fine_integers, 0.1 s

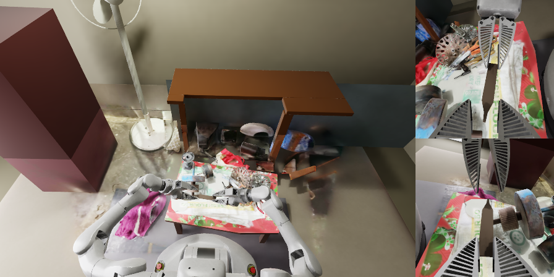R 502 -38 141, 20 76 -61, 97 -7 23, 22. L 509 79 174, 21 -65 -73, -97 -5 -24, 44. Camera -87 -20 1337, 66 3 -75, 4 -100 0
50232,-3840,14073,-17282,-18004,-10684,2241,50919,7864,17389,18415,-19184,9484,4390

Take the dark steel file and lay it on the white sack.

50950,-3121,15025,-16548,-18706,-10644,0,50223,7183,17355,17989,-19786,9365,4531
